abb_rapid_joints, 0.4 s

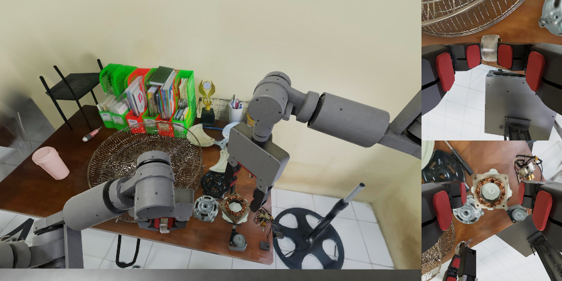R joints -4 95 10 -63 -99 -94 -66, 533 -117 136, 2 5 -100, -75 -66 -4, 106. L joints -120 -105 162 -97 -16 124 -81, 449 171 56, 14 13 -98, 1 -99 -13, 9. Torso joints 592. Base. Camera 133 -3 799, 72 1 -70, 0 -100 0
T_ROB_R: MoveAbsJ [-4.3,94.6,10.1,-62.5,-98.8,-94.1,-65.5], vmax, fine, tool0;
T_ROB_R: g_MoveTo 106.0;
T_ROB_L: MoveAbsJ [-119.7,-104.9,161.9,-96.6,-16.0,123.8,-81.2], vmax, fine, tool0;
T_ROB_L: g_MoveTo 9.3;
Set_torso [592.0];
Set_base [0.0,0.0,0.0];

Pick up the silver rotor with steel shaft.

T_ROB_R: g_MoveTo 105.6;
T_ROB_L: MoveAbsJ [-120.4,-105.1,163.9,-96.2,-17.1,122.2,-77.1], vmax, fine, tool0;
T_ROB_L: g_MoveTo 1.0;
